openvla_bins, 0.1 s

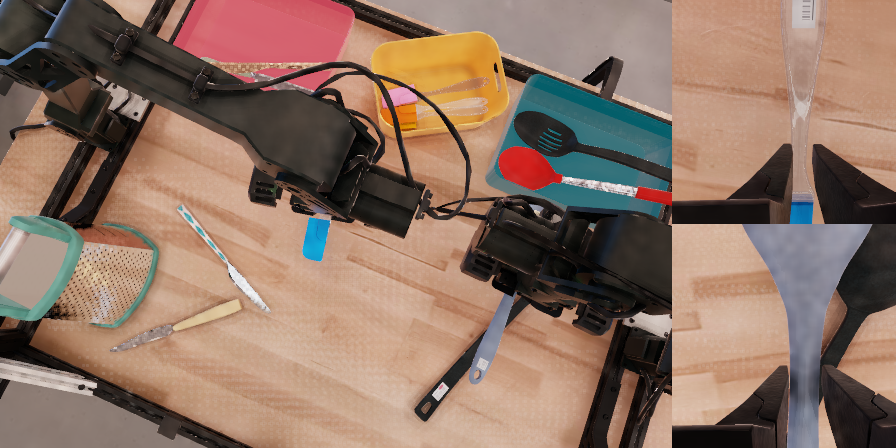R 246 86 590, 3 24 97, 89 44 -13, 14. L -11 -30 593, 5 11 99, 98 20 -7, 9. Camera 700, 0 -17 -99

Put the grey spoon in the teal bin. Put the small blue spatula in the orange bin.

141 113 129 122 126 102 0 140 110 128 134 135 149 0
